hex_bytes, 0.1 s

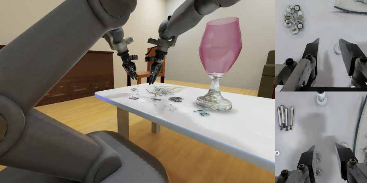R 83 127 762, -24 96 15, 55 1 84, 30. L -20 112 846, 35 88 33, 69 0 -73, 29. Camera 217, 0 23 97, 100 0 0

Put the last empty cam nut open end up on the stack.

7F581181582177273FACA7C07D97DC7DF8C586CABB
